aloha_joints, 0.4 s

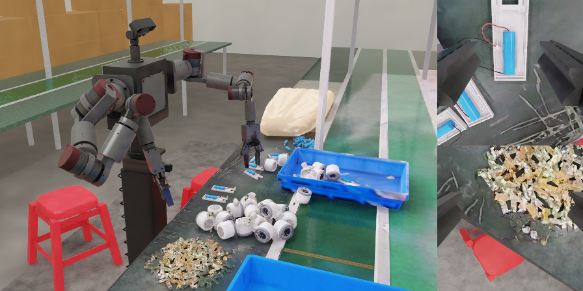R joints 137 -26 -88 -123 84 131 13, 319 -480 166, 32 -3 -95, 60 -77 23, 82. L joints 9 66 0 -87 -79 78 -43, 423 214 52, 8 -6 -99, -60 -80 0, 51. Camera 932 -1681 863, -32 88 -34, 94 34 0
[0.152, 1.151, -0.007, -1.525, -1.381, 1.357, -0.754, 0.62, 2.386, -0.451, -1.535, -2.147, 1.459, 2.281, 0.221, 0.99]

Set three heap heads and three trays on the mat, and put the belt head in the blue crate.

[0.159, 1.153, -0.004, -1.520, -1.377, 1.353, -0.752, 0.64, 2.386, -0.451, -1.535, -2.147, 1.459, 2.281, 0.221, 0.99]
